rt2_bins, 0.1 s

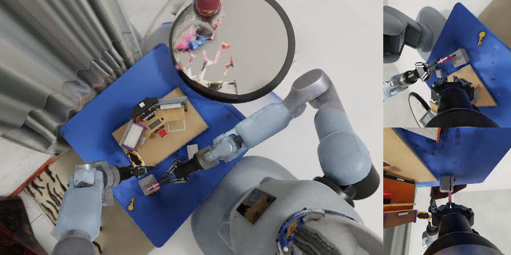R 333 161 137, 31 91 -28, -95 33 -1, 6. L 401 141 122, -28 -50 -82, 64 54 -55, 23. Camera 267 52 1304, 10 -11 -99, -73 -69 0

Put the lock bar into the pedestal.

0 128 128 128 128 128 128 255 128 128 128 128 128 128 198
